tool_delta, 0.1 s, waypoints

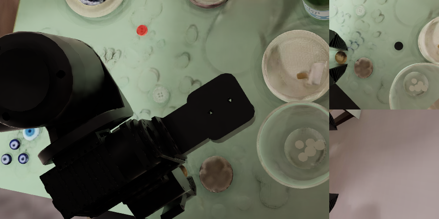R 233 692 243, -1 59 81, 100 -2 3, 94. L -202 821 25, 0 100 0, 51 0 -86, 22. Camera 859, -25 96 11, 97 25 0

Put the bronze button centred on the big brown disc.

L514509502500500500495
